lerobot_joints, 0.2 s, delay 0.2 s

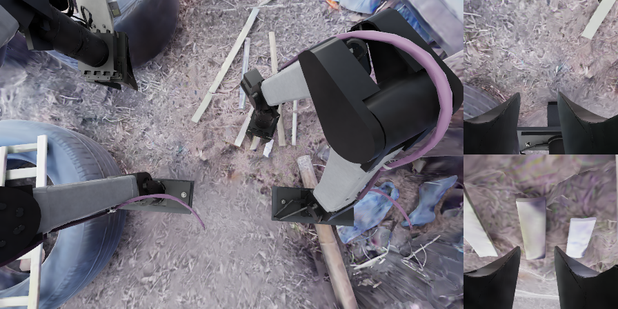R joints 31 117 52 -29 -1 49, 203 -73 26, -7 -3 -100, -31 -95 5, 36. L joints 11 83 70 -61 3 11, 270 280 251, 28 0 -96, -1 -100 0, 41. Camera 45 -15 639, 16 5 -99, 6 -100 -4
{"right_j1.pos": 31.4, "right_j2.pos": 117.5, "right_j3.pos": 51.8, "right_j4.pos": -28.8, "right_j5.pos": -0.6, "right_j6.pos": 49.4, "right_grip.pos": 42, "left_j1.pos": 11.0, "left_j2.pos": 83.2, "left_j3.pos": 69.8, "left_j4.pos": -60.8, "left_j5.pos": 3.2, "left_j6.pos": 11.0, "left_grip.pos": 47}

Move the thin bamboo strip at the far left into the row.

{"right_j1.pos": 29.9, "right_j2.pos": 115.6, "right_j3.pos": 68.6, "right_j4.pos": -43.7, "right_j5.pos": 0.4, "right_j6.pos": 44.4, "right_grip.pos": 55, "left_j1.pos": 11.0, "left_j2.pos": 83.2, "left_j3.pos": 69.8, "left_j4.pos": -60.8, "left_j5.pos": 3.2, "left_j6.pos": 11.0, "left_grip.pos": 47}
